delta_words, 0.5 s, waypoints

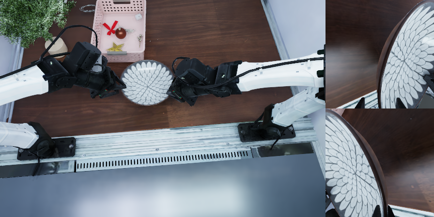R 17 733 370, -61 76 24, 67 65 -36, 4. L -158 720 382, 61 78 16, 75 -63 21, 34. Camera 843, -1 92 39, 100 1 0

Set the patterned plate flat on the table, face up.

R left 1 up 1 tipaway 1 ccw 1 close 4 L left 27 up 31 near 5 tipaway 0
